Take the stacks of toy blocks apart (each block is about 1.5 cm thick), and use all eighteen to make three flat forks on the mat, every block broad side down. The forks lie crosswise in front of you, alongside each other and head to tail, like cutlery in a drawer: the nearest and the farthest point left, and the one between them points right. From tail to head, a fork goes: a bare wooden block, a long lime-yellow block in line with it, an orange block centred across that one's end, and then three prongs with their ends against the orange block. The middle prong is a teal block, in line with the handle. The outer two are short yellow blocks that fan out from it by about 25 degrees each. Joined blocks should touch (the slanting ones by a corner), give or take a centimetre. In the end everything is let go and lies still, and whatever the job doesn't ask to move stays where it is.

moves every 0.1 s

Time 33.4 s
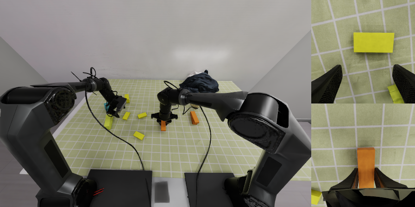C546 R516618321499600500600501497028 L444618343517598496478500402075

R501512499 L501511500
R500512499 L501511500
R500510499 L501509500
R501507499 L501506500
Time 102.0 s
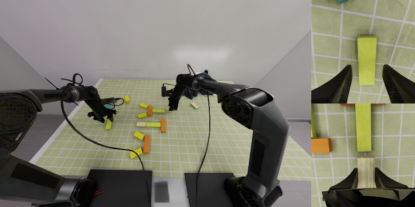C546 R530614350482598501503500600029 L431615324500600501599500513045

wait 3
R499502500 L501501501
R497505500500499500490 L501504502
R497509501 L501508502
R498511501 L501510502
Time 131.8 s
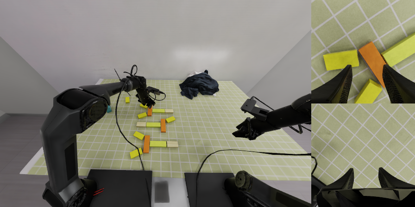C546 R602596299484597517576501565045 L489613354513598516584498446045

L456496522500483502500
L456498522500483502500
L456499522500483502500
L456500522500482502500
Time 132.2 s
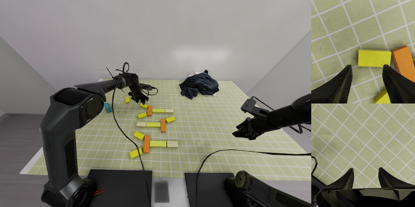C546 R602596299484597517576501565045 L477613362509598519593499462045

L456500522500482502500
L455499521500482502500
L455499521500483502500
L458500519500483501500
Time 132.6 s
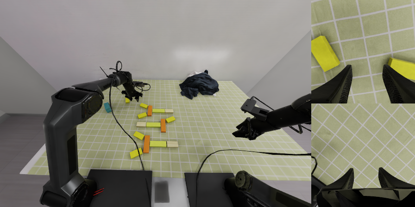C546 R602596299484597517576501565045 L464613369505598521598499481045

L462500517500484501500
L472500511500488501500
L476499509500488501500
L478499508501487501500
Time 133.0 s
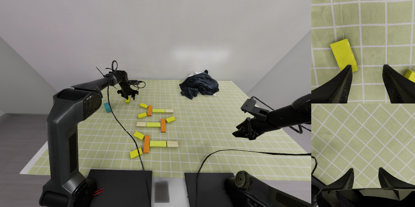C546 R602596299484597517576501565045 L457614373502597523600499495045

L481499507501489501500
L482499506501488501500
L483499507501487501500
L485498506501488501500
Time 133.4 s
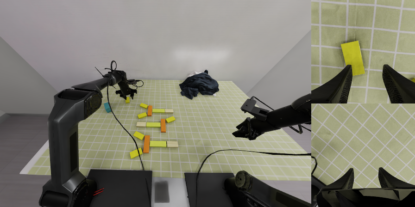C546 R602596299484597517576501565045 L454614375500597523600499507045

L485498506502488501500
L485498506502488501500
L486498505502490501500
L486498506502491501500
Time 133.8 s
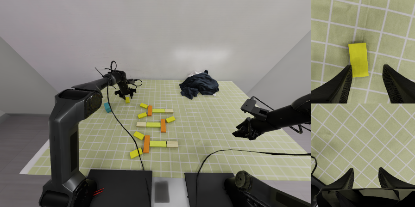C546 R602596299484597517576501565045 L452615375497597524598499518045

L485498507502491501500
L487498507502493502500
L489498505502496502500
L491497504501498502500
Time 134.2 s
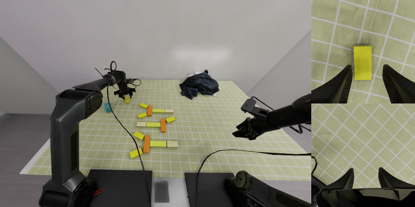C546 R602596299484597517576501565045 L450615376495597524597499523045

L492497504
L492497503
L492497502
L493498501
